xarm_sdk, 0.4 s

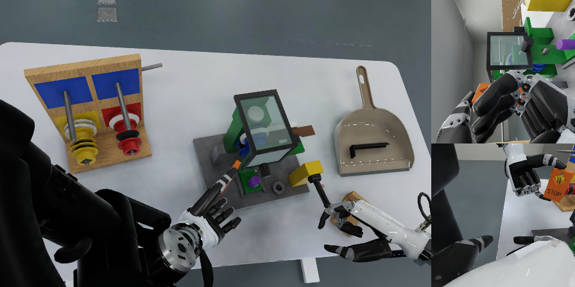R 207 -123 185, -11 93 -35, 99 12 -1, 29, tips -33 99 196, -38 152 215, -44 110 161, -64 116 153, -85 122 146. L 317 57 187, 88 -47 -7, -6 3 -100, 78, tips 38 88 191, 40 194 202, 46 120 151, 68 124 144, 89 128 137. Camera 146 195 762, 39 -19 -90, -7 -98 18
right.set_servo_cartesian([207.0, -123.4, 185.2, -178.4, -69.2, 95.3])
right.set_gripper_position(259)
right.move_thumb(-33.4, 98.8, 196.2)
right.move_index(-37.7, 152.5, 215.2)
right.move_middle(-43.6, 110.2, 160.7)
right.move_ring(-64.3, 115.7, 152.8)
right.move_little(-85.1, 121.5, 145.8)
left.set_servo_cartesian([316.8, 57.4, 187.5, -94.1, -0.2, -118.2])
left.set_gripper_position(698)
left.move_thumb(38.3, 88.0, 191.1)
left.move_index(39.7, 193.7, 201.9)
left.move_middle(46.2, 119.6, 151.4)
left.move_ring(67.6, 124.2, 144.1)
left.move_little(88.6, 127.9, 136.8)

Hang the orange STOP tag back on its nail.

right.set_servo_cartesian([206.9, -123.4, 185.1, -178.4, -69.3, 95.3])
right.set_gripper_position(301)
right.move_thumb(-33.3, 99.3, 195.9)
right.move_index(-37.8, 151.7, 215.1)
left.set_servo_cartesian([404.9, 91.2, 192.4, -92.6, 3.1, -103.8])
left.set_gripper_position(568)
left.move_thumb(38.3, 87.9, 191.0)
left.move_index(39.6, 194.4, 201.6)
left.move_little(88.5, 127.8, 136.7)
